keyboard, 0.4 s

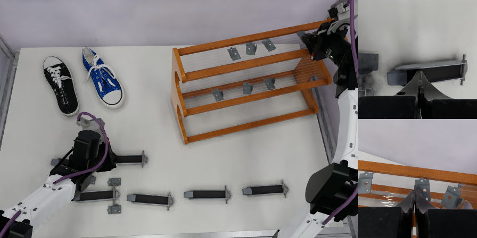R 379 679 569, -37 26 89, 92 -1 38, 2. L -171 970 307, 26 74 62, 93 -36 3, 0. Camera 1003, 3 91 42, 100 -4 0

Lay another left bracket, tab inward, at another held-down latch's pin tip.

R> d3 r35 s2 x2 L> f1
